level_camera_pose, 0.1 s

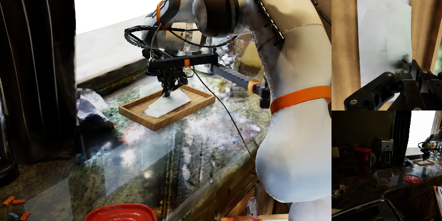R 2 574 1275, -19 97 18, -73 -26 63, 9. Camera 615, 0 45 89, 100 0 0
R501644569481597518427474563009

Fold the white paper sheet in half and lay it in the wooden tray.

R500646569485598513426480565000
